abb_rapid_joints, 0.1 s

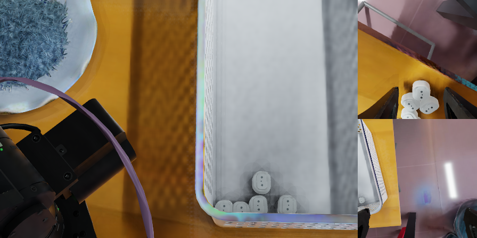R joints -12 75 90 -79 -6 -12, 273 -270 300, 45 1 -89, 2 -100 0, 90. L joints -33 66 26 -50 -1 111, 119 157 27, 1 2 -100, -59 81 1, 43. Camera 25 -6 770, 33 10 -94, 29 -96 0
T_ROB_R: MoveAbsJ [-12.5,74.7,89.7,-79.3,-6.1,-12.3], vmax, fine, tool0;
T_ROB_R: g_MoveTo 89.6;
T_ROB_L: MoveAbsJ [-32.9,66.2,26.1,-50.0,-1.2,110.8], vmax, fine, tool0;
T_ROB_L: g_MoveTo 42.9;

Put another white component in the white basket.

T_ROB_L: MoveAbsJ [-32.5,68.2,24.3,-45.4,-1.2,111.3], vmax, fine, tool0;
T_ROB_L: g_MoveTo 43.9;
